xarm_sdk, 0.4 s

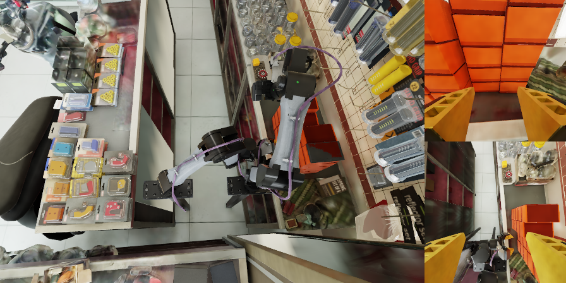R 272 -223 314, 48 1 -88, 0 -100 -1, 93. L 137 -316 27, 0 -99 -13, -100 -1 3, 65. Camera -157 24 994, 35 -4 -94, -5 -100 3
right.set_servo_cartesian([272.2, -223.5, 313.7, -179.5, -28.8, -0.3])
right.set_gripper_position(850)
left.set_servo_cartesian([136.6, -315.8, 27.2, 166.9, -82.6, -76.7])
left.set_gripper_position(590)

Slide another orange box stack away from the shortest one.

left.set_servo_cartesian([195.0, -291.6, 51.6, 173.6, -83.2, -85.4])
left.set_gripper_position(805)
